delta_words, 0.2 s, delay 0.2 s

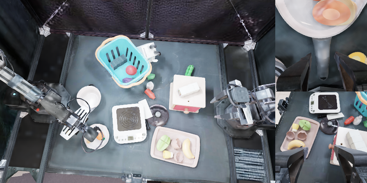R 300 671 175, -66 75 -6, -9 0 100, 48. L -251 884 150, 1 100 -2, -56 -1 -83, 38. Camera 923, 2 94 34, 100 -2 0

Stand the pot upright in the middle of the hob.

R left 3 down 9 away 1 tipaway 1 tipright 2 open 1 L right 3 up 54 away 5 cw 4 tipleft 1 open 1
